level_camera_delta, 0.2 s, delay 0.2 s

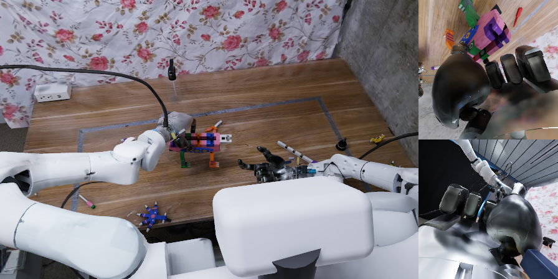R 131 853 608, -59 -80 9, 78 -55 30, 60, tips -5 -136 242, -4 -209 242, 9 -149 145, 31 -152 139, 49 -153 126. L -60 864 679, 24 96 14, -2 -14 99, 42, tips -35 146 228, -35 200 226, -17 158 128, 3 162 122, 21 171 111. Camera 1060, 0 78 62, 100 0 0

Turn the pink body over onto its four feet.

R499501500500500500503t500500500i500500500 L489532502487480497458t500500500i500499500r500500500
